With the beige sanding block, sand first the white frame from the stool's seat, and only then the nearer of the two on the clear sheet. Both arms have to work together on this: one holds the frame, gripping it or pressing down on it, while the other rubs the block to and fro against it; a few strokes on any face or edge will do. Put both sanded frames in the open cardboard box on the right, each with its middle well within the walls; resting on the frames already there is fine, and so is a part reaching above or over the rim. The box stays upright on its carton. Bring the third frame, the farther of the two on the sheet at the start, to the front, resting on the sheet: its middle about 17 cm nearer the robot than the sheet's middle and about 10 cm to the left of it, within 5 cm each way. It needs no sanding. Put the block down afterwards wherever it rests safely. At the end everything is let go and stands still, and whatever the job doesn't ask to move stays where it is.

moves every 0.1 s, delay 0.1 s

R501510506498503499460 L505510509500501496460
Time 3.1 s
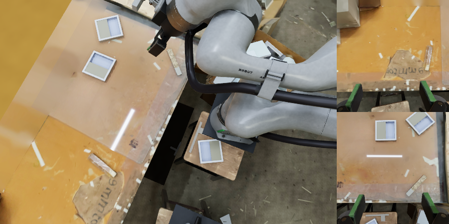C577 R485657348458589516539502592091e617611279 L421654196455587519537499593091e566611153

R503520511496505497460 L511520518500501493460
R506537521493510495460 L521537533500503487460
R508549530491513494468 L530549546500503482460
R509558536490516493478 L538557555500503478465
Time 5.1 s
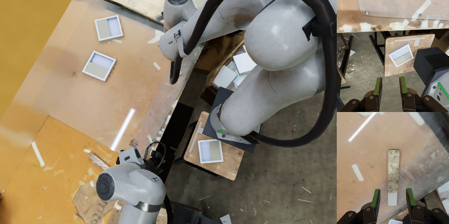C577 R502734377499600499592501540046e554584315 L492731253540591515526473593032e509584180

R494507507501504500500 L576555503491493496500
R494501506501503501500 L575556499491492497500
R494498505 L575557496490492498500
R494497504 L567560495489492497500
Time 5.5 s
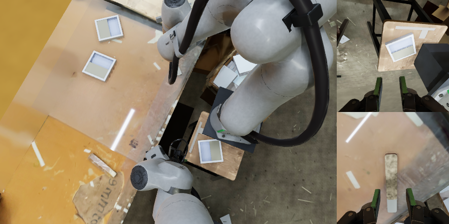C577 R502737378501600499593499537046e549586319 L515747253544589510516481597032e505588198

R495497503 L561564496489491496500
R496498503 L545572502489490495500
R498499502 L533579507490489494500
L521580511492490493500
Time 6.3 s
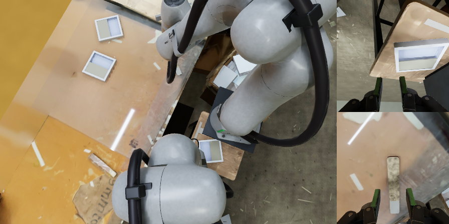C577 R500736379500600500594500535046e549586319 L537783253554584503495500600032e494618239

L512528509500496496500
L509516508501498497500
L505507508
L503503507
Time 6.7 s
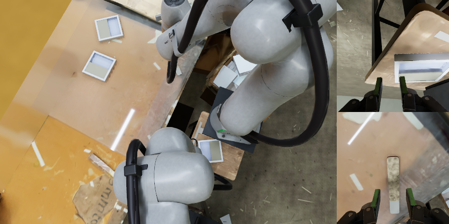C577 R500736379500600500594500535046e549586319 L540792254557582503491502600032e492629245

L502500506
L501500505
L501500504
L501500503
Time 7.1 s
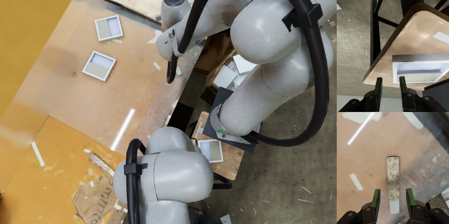C577 R501737379500600500594500535046e549586319 L541792255558582504491502600032e492629245

hold
hold
hold
hold
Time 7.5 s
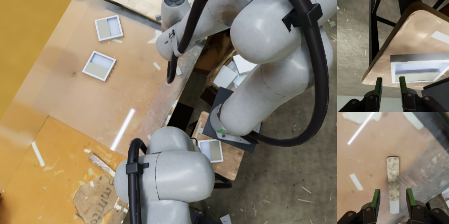C577 R501737379500600500594500535046e549586319 L541793255558582505491500600032e492629245

hold
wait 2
R500510501 L509506503
R500521502 L518514506
R500526501 L521519506
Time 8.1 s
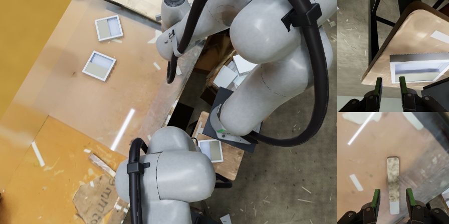C577 R500737379499600500594501535046e548586319 L541793256558582505491500600032e493630246

R501528500 L522523504
R500525500 L518524501
R500521501 L513523500
R499516502 L509522500
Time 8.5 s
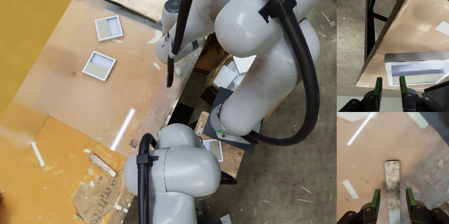C577 R501745379500600500594500535046e542588324 L548797258558581505491500600032e497634248

R499514503 L507520500
R499509503 L504515499
R499505503 L502511499
R499502503 L500508498
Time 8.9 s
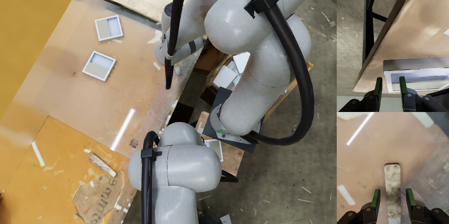C577 R501749379500600500594500535046e538590326 L550801258558581505491500600032e498638250

R499500503 L499506498
R499499502 L499505498
L499505498
L499504498
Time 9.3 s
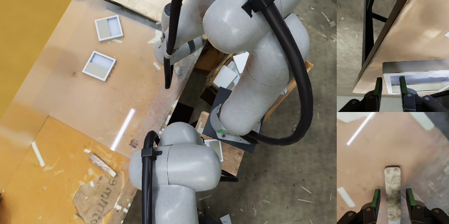C577 R501749380500600500594500535046e537590327 L550802258558581506491500600032e498639250

L499503498
L499502498
hold
hold
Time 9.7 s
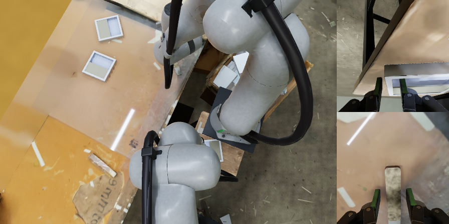C577 R500749380500600500593500536046e537590327 L550803258558581505491500600032e498640251

hold
R500500499500500499460 L500500500500500501468
R500500499500500499460 L500500500500500501468
R500500499500500499460 L500500499500500501471
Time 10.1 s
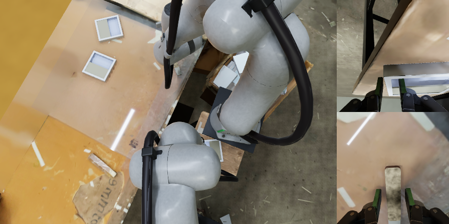C577 R500749380500600500593500536038e537590327 L550802258558582505491500600024e498640251

R500500499500500499466 L500500495499500500482
R500500499500500499476 L500500498500499500491
R500500499500500499478 L500500498500499500492
R500500499499500499478 L500500498500500500492
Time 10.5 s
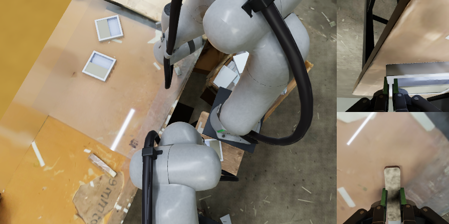C577 R500749380500600500593500536023e537590327 L550802258557582505491500600009e499640251

R501500500499500500478
hold
hold
hold
hold
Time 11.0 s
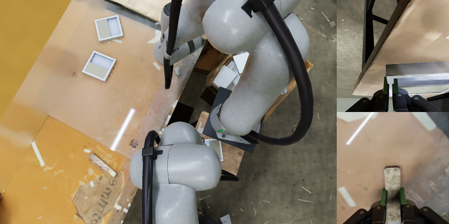C577 R500749379500600500593500536022e537590327 L550802258557582506491500600009e499640251

L500498498
L500496498
L500496498
L500496498
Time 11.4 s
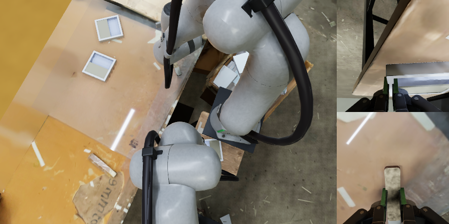C577 R501749380500600499593500536022e537590327 L550802258557582506491500600009e499640251

L500496498
L500496498
L500496498
L500496499
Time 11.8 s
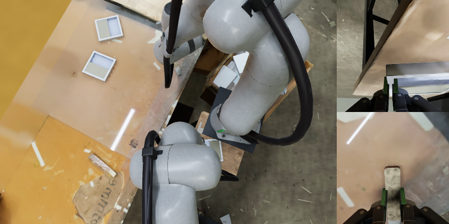C577 R501749380500600499593500536023e537590327 L550802258557582505491500600009e499640251

L500496501
L500496503
L500496504
L500496504
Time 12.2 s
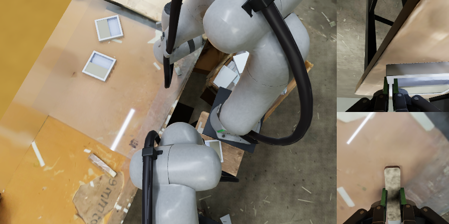C577 R501749380500600499593500536023e537590327 L550802257557582505491500600009e499640250

L500497503
L501498502
hold
hold
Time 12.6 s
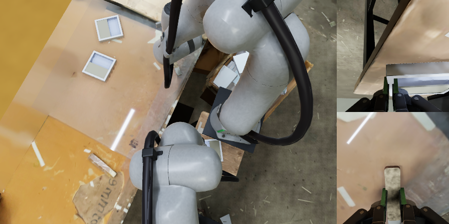C577 R500749380500600499593500536023e537590327 L550801258557582505491499600009e499639250

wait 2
L498499492
L494498484
L491489480
L489480480500501499492
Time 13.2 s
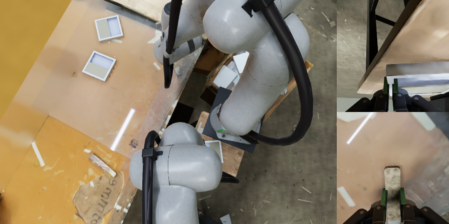C577 R500749380500600499593500536023e537590327 L550801255557582504492501600009e499638250

L486461482501503499492
L484445483502506498492
L478426482502508497492
L473414479501508498492
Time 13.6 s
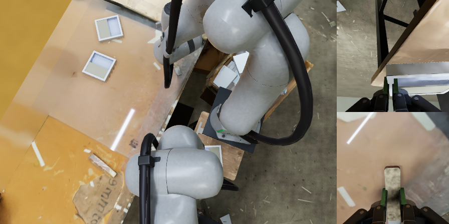C577 R500749380500600499593500536023e537590327 L547793248557582500497502600009e497629245

L463408481502507499492
L456406482502507500492
L450408490502505500492
L447409497502503500492
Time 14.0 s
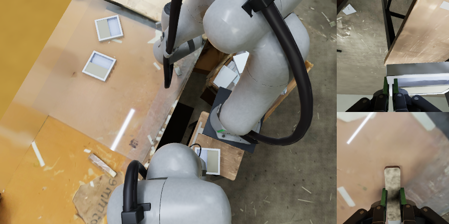C577 R500749380500600499593500536023e537590327 L536771244557582495507501600009e495607228

L442417510
L439424521501500499492
L435434531
L433444537501498498492
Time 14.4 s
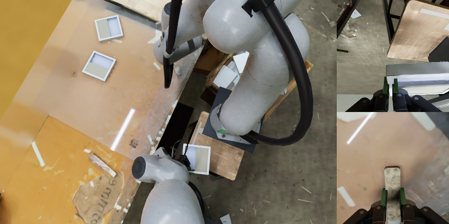C577 R500749380500600499593500536023e537590327 L519749247556583494511500599009e499590204

R500489500 L430453543500498498492
R500479500 L428460547500498497492
R498468498500499500490 L426466550499498497492
R495459495500497501490 L424471552498498497492
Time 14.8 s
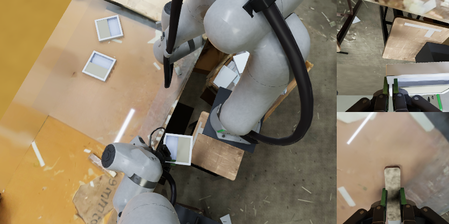C577 R500749380500600499593501536023e538590327 L500736255555583496510498599009e499586194

R482458483499489503490 L423479555497499497492
R471460473498482506490 L422485557497500496492
R461469461496473508490 L421494560496499496492
R455476453494469509490 L419500561496499496492
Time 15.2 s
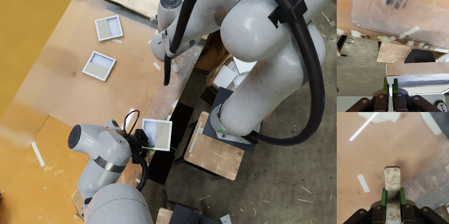C577 R496739378497600499590503543023e544587321 L479725269554584497509498600009e492588197

R452483449492466509490 L424511561496499497492
R451487450492465509490 L428520560496498497492
R449488453491464508490 L443533554497498496492
R447489456490464508490 L454542548498497496492
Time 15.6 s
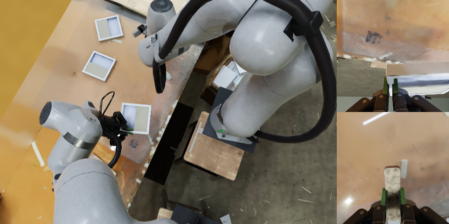C577 R480734362490599488568515572023e545586315 L456724287554584497507499600009e479598210

R446490458490464507490 L468547536498498495492
R445493459489465506490 L478547526498498495492
R448496462489467504490 L484540516498498496492
R450497465489469503490 L488533510499499497492
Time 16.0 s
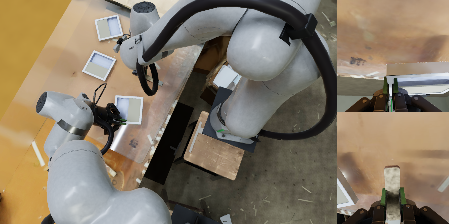C577 R466731347489596475537528589023e541586314 L449735297555583498505499600009e470609219

R457499472491473502490 L489527507
R463499477492477501490 L490524505
R472500484493483501490 L490524505
R479500489495487500490 L490524505
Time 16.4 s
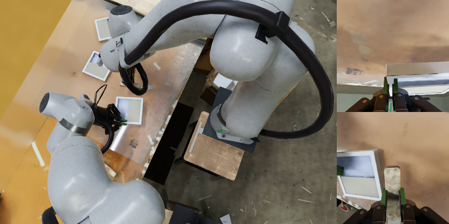C577 R454730337496593464512536593023e534589316 L448741297557582497504501600009e468613222

R487500495496492500490 L491520505
R492499498498495500490 L491517504
R496498499498497500490 L491514504
R497497499 L491512504
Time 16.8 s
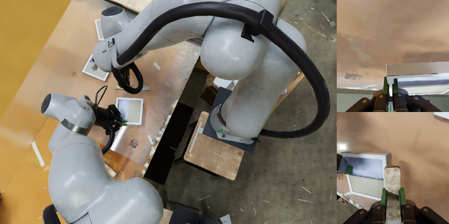C577 R451731335498592462505538592023e530591317 L448743298557582497504501600009e467615223

R498497499 L491511504
R498497499 L491511504
R498498500 L492510503
L494508502
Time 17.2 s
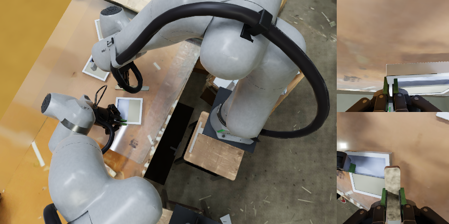C577 R450730334498592461503539592023e530591317 L447744298557582497504501600009e466616223

L496505501
L498501500
L500498500
L502497500
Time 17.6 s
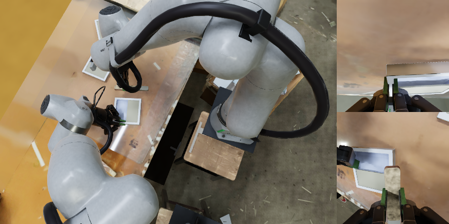C577 R450730334499592460503540592023e529591317 L445747299557582498504500600009e465618224

L503497500
L503497499
L502497498
L501497498
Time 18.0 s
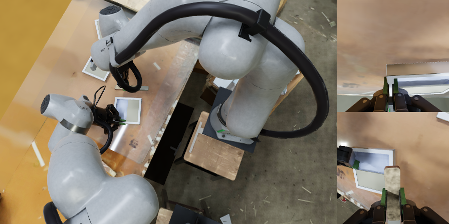C577 R450730334499592460503540592023e529591317 L445747299557582498504500600009e465618224

L501497498
L501497498
L502497498
L502498498
L502498498
L502498498
L502499497
L502499498
L501500498
hold
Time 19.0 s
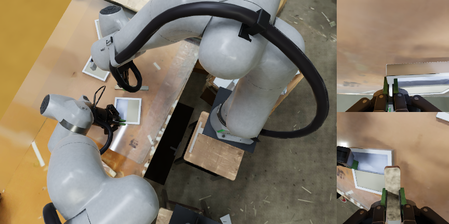C577 R450730335499592460503540592023e529591317 L446746299557582498504500600009e465618224

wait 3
R496507492
R492515483
R490523478501501500490
R488531475
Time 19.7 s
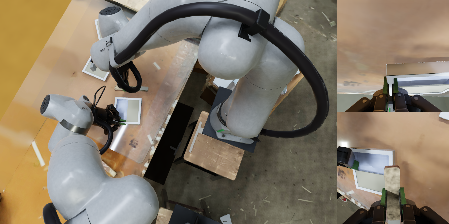C577 R450730334499592460503540591023e529591317 L446746298557582498504500600009e465618224

R490532483
R493531491
R496527497
R496524501
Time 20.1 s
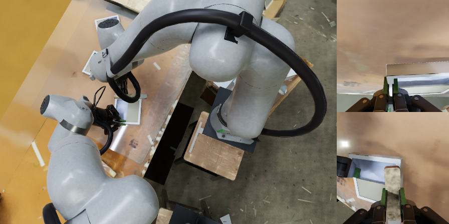C577 R448737327500591459503541591023e524593317 L446746298557582498504500600009e465618224

R495521501
R495519501
R494515500
R494511500
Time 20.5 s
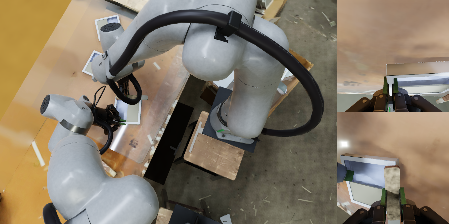C577 R448743327500591459504541591023e521595319 L446746298557582498504500600009e465618224

R494508500
R494506501
R494506501
R496505500
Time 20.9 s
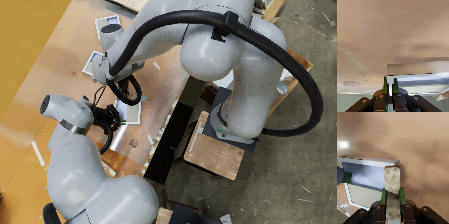C577 R448744327499592460504540592023e520596319 L446746298557582498504500600009e465618224

R497504500
R499503500
hold
hold
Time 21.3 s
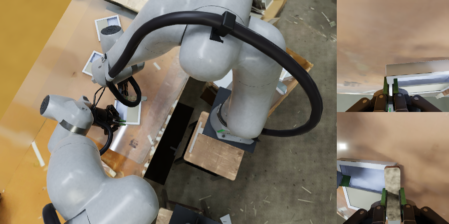C577 R447745327499592461504539592023e519596319 L446746298557582498504500600009e465618224

hold
R505501499
R510501498
R515500498
R519499497
R524498497
R529497496
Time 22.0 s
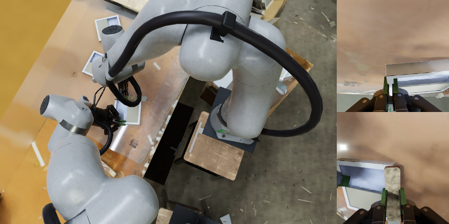C577 R447745328498592461504539592023e520596319 L446746298557582498504500600009e465618224

R532494496
R533494494
R532493494
R531491495
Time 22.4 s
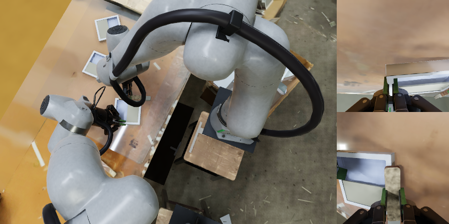C577 R452745328498592461504539592023e522595319 L446746298558582498504500600009e465618224

R530492495
R530491495
R519493496
R509493497
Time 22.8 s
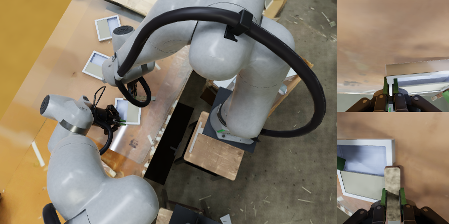C577 R457745327498592461504539592023e524594318 L446746298558582498504500600009e465618224

R500495497
R495495497
R490496498
R486498498
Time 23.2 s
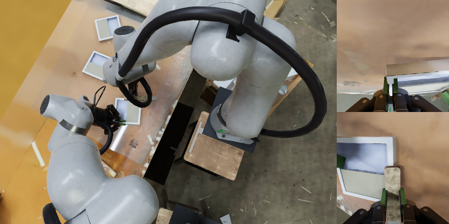C577 R457745327498592461504539592023e524593318 L446746298558582498504500600009e465618224

R484500499
R483501500
R483500500
R483500499
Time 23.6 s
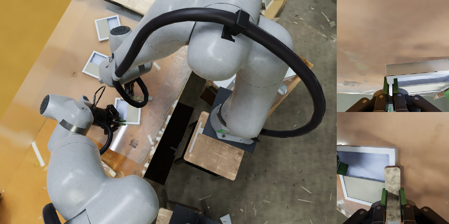C577 R453745327497592461502539592023e523594318 L446746298557582498504500600009e465618224

R483500498499501497490
R484501498499501497490
R494500497499501497490
R505501496499500496490
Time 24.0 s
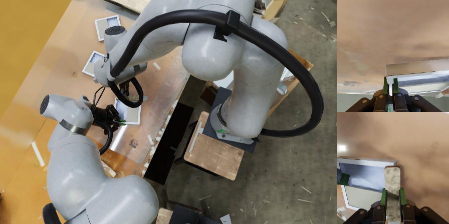C577 R447745327496592461503539592023e520596319 L446746298557582498504500600009e465618224

R514499495499500496490
R519499495499500496490
R524498495499500496490
R529498494499500496490
R533497494499500496490
R536496494499500496490
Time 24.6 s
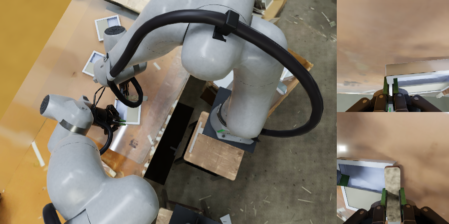C577 R448745328496592461503539592023e520596319 L446746298557582498504500600009e465618224

R537496494499499497490
R537495495
R536496494
R535496494
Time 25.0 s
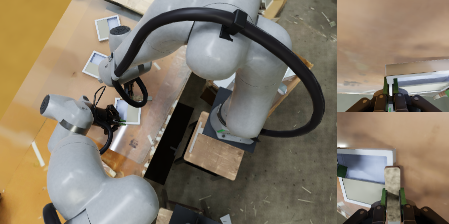C577 R454745327497592461504539592023e523594319 L446746298557582498504500600009e465618224

R524493496
R514494497
R505494498
R499495498
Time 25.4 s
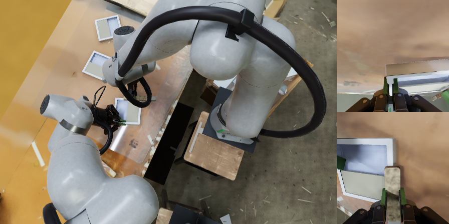C577 R457745327498592461504539592023e524593318 L446746298557582498504500600009e465618224

R494495498
R489495499
R486496499
R485498499
R485498499
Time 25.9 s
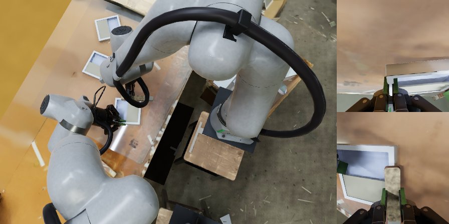C577 R454745327497592461502539592023e523594318 L446746298557582498504500600009e465618224

R485498499499501497490
R485498499499501497490
R486498499499500497490
R496497498499500496490
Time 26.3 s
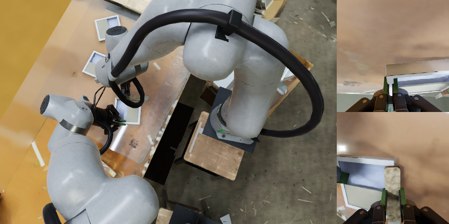C577 R449745327496592461503539592023e521595319 L446746298557582498504500600009e465618224

R506495498499500496490
R515494497499500496490
R520494497499500496490
R525494497499500496490
R530493496499500496490
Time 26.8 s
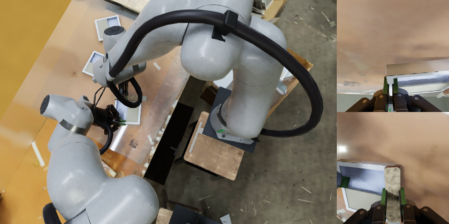C577 R447745327495592462503539592023e520596319 L446746298557582498504500600009e465618224

R534494496499500496490
R535494495499499496490
R535494495499499497490
R535496494499499497490
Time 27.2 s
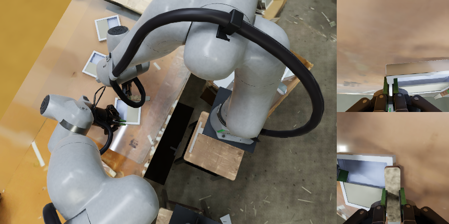C577 R451745328496592461504539592023e522595319 L446746298557582498504500600009e465618224

R535494495
R534494495
R524493496
R513493497
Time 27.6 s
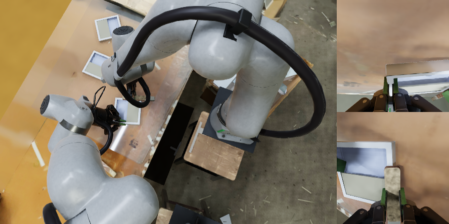C577 R456745327497592461505539592023e524594318 L446747298557582498504500600009e465618224

R504493498
R499493498
R494494498
R489494499
R486495499
